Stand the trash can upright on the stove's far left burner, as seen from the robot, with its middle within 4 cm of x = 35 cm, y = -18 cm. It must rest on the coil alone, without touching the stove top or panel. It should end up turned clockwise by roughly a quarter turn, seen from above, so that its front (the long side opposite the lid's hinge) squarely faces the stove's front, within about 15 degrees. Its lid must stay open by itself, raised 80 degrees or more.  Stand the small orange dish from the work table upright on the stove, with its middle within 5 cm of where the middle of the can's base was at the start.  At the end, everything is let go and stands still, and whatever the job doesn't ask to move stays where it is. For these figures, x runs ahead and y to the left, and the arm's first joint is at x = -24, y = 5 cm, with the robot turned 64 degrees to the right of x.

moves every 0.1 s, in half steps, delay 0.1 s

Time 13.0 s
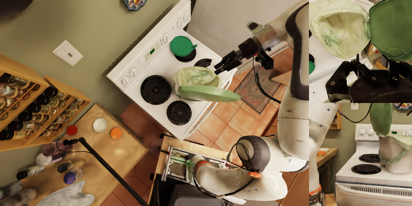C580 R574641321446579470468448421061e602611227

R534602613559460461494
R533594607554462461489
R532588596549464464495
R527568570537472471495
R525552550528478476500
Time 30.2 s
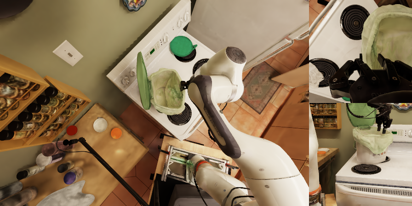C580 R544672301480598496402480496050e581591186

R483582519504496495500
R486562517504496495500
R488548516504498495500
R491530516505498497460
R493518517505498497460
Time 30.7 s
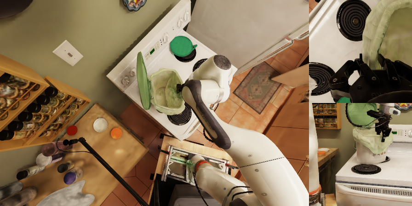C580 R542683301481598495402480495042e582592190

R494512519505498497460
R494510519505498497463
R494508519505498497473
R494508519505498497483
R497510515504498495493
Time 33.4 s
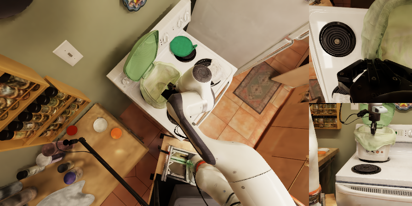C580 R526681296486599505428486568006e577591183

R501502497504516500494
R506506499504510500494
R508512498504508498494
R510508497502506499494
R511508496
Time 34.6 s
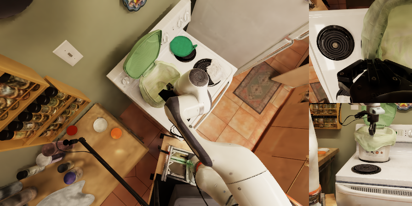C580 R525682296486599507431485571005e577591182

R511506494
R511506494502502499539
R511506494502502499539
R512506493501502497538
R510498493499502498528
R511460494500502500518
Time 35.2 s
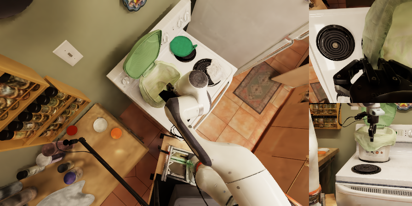C580 R526684296486599508431485571040e576591180

R512428493500502500509
R511396478
R504372461494502506500
R479392411487508518512
R457420366481512528512
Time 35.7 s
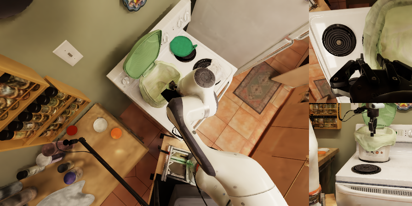C580 R529670293486599509434484574047e575591172

R439458333477516537521
R430486317476518540512
R419522321475524546517
R409546333472526549507
R400576354471530552510
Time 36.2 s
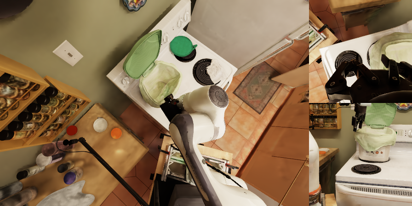C580 R513669262460592497451481585074e575594152

R393594378471532552505
R390606398471532552508
R385612406470532553505
R377610417471530552508
R369608423472528549505
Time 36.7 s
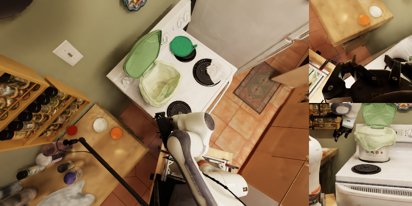C580 R496687244434575495475485596084e577595146

R357606439475524546500
R345606450475520541500
R334604467477516537500
R325600479478514535500
R330586493479510532500
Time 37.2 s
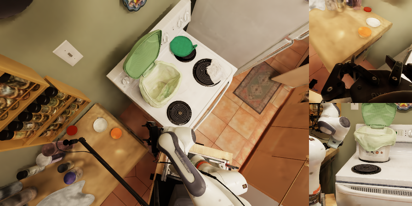C580 R472708233417556499494492599088e575593167

R336576500480510529500
R367560511483508523500
R393546513487506518500
R423528513492504514500
R442510511496504509500
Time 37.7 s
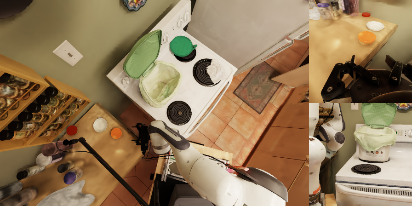C580 R457718232412548498498500600088e570595194

R456498508499502507500
R463490507501502506500
R466488505501502506500
R469490506501502506500
R473494505
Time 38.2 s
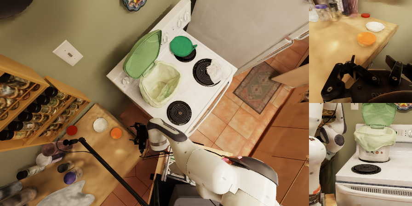C580 R453718233412547499499500600088e569597200

R482500505
R491502505
R497504504
hold
hold
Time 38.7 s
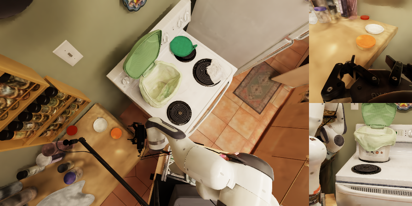C580 R451718234411545499499500600088e568598202

R502496499
R502496499
R502496499
R502496499
R502496499
R502496499
R502496499
R502496499
R502496499
R502496499
R502496499
R503498496
R503500496
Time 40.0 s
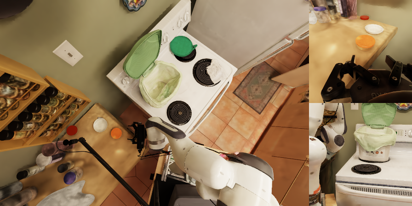C580 R451718234411545499499499600088e568598202

R503500496
R503502496
R504502498
R504502498
hold
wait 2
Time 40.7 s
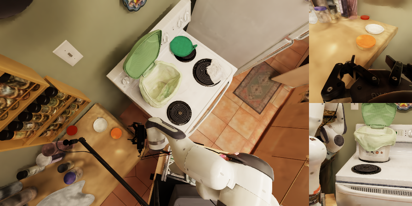C580 R451718233411545499499500600088e568598202

hold
hold
R480502497
R461506492
R438508491
R419514489
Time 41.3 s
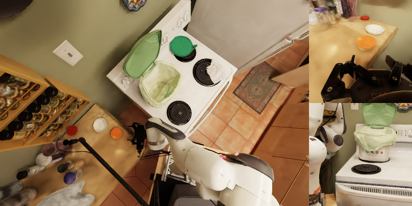C580 R448717232411545499500500600088e566599203

R410520494
R414528501
R433532511
R442536515
R448534517
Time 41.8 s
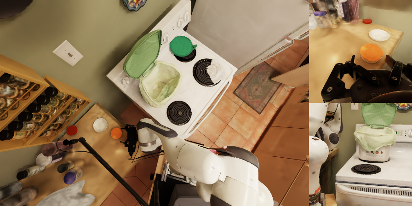C580 R437717230410545499499501600088e562602208

R451532515
R455530513
R461528512
R464526513
R466526512
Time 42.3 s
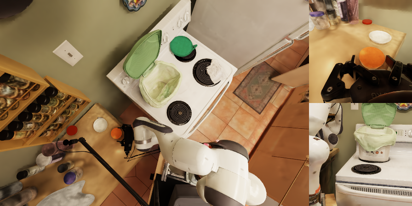C580 R432717230410544499499501600088e559605211

R467526511
R467526511
R474526512
R480526513
R486526512
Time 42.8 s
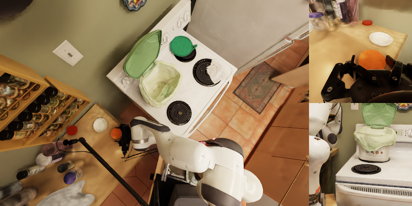C580 R428717230410544498499501600088e557607213

R489526513
R488526511
R488526511
R489522508
R492518507
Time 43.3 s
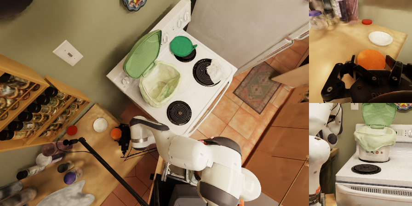C580 R428719231411545499499500600088e556608214

R496510505
hold
R500496500
R502492499
R503492496
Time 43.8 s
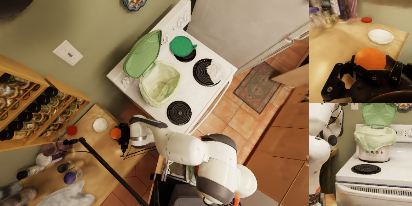C580 R426721232411545499499500600088e555610216

R504494498
R504494498
R504494498
R504494498
R504494498
R505496497
R505496497
R505498497
R505500497
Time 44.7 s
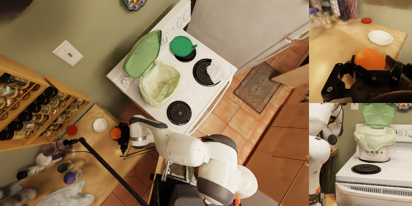C580 R427720232411545499499499600088e555610215

R504502495
R504502498
hold
hold
hold
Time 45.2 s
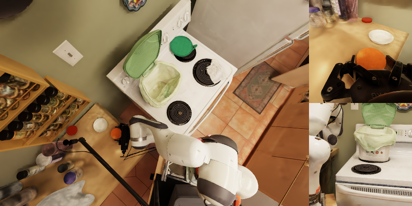C580 R427721231411546499499499600088e555609215

hold
R498498501498500501460
R498498501498500501460
R498498501500500500460
R498498501500500500460
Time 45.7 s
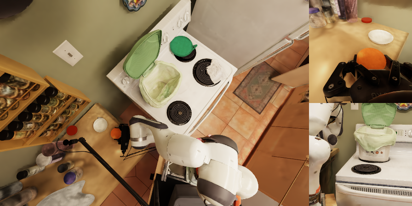C580 R427721231411546499499500600078e556609214

R512484500500500500460
R523470501500500500460
R572462502
R616458503
R660460509
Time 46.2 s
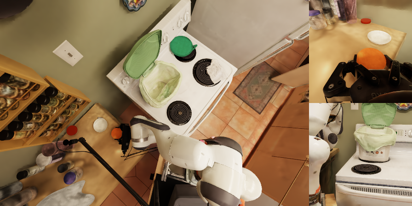C580 R433717232411546500500501600078e560605209

R688464511
R704468514
R709470516
R708468514
R705466516
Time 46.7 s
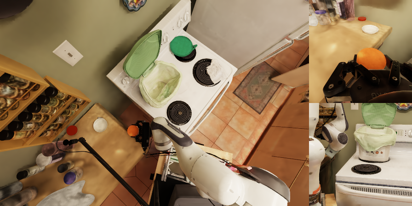C580 R466713238411545500501501600078e572593188

R698466524
R692466530503498501490
R683470544501502502490
R676476555499504503490
R666480571499508503490
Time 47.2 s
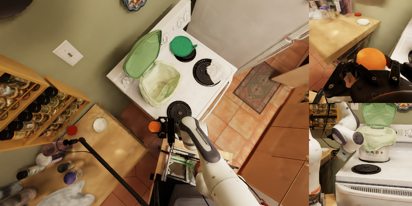C580 R503709247412547503503499600078e577591169

R657484583499508503490
R648490600497510504490
R639492613497512504490
R632498629498514505490
R627504641498514505490
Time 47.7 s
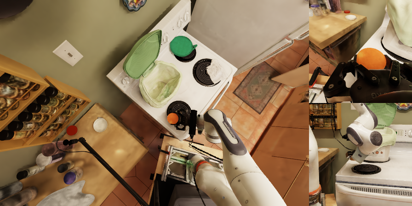C580 R533706264413547514515498599078e581590173

R622510645497514506490
R620516649497512506490
R601524643496510505490
R586532637496508505490
R566540633497506504490
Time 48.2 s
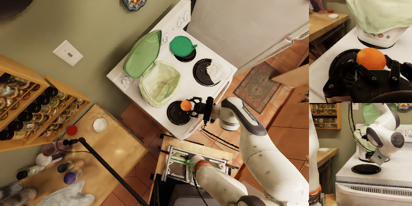C580 R554706288415546525527499596078e589591189

R557548633496506502490
R548552631498506501490
R545556628497506499490
R534558604
R524558582
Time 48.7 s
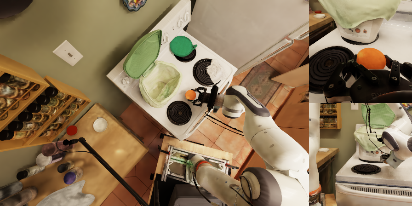C580 R562710308416545530534500594078e596596205

R511560558
R502560542
R498558530
R493554524
R493544520
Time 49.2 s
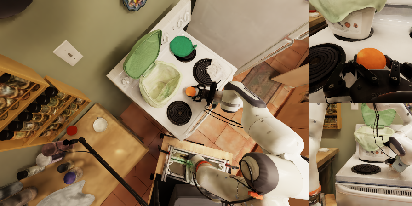C580 R563718313416545530534503594078e600601213

R494534519505496497490
R497526520505498497490
R499522519505498497490
R499520519505498497490
R499520519505498497490
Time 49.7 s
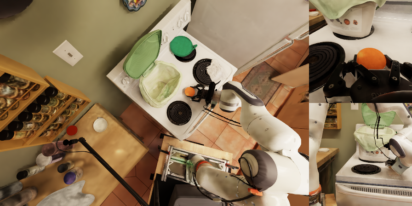C580 R563719314416545529534502594078e600602215

R498518517
R498514513
R499508507
R501506502
R502506499
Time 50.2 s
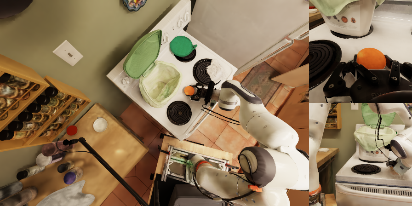C580 R562720316416545530533500594078e601603217

R501506497
R503506496
R501506497500500500514
R501506497500500500510
R503506496500500500510
R501502497500500500505
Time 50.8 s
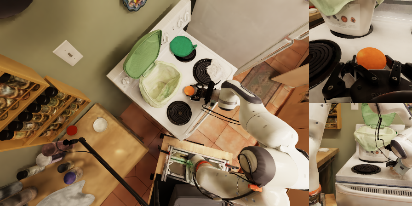C580 R563722315416546529533500594088e601603217

R504478495
R511454494
R520436491
R530420484
R554410470
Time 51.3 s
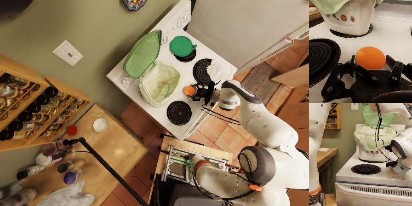C580 R565718317417545531534498594088e601602215

R575406457
R580414447494498501500
R576424443492498502500
R553442446492496502500
R532456451492496502500
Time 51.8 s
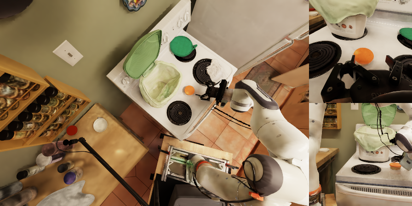C580 R579707315417545533535496594088e601599209

R513470457492496502500
R504478461492496502500
R499480464491496500500
R499480464491496500500
R500480466491496500500
R500480466492496502500
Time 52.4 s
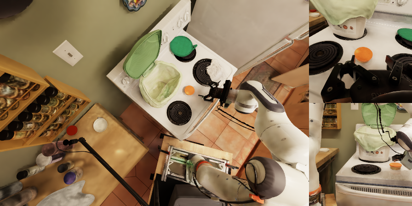C580 R580706313417545532535497594088e601598207

R500482470494496501500
R502486478
R500492488
hold
hold
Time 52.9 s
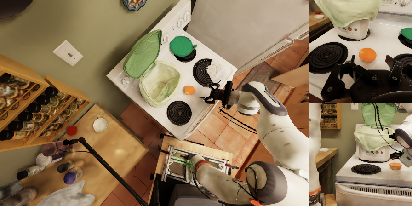C580 R580703309416546529533500594088e600596204

R500506504
R500504504
R500504504
R500504504
R500504504
R500504504
R500504504
R501504506
R501502506
R501502506
R501500506
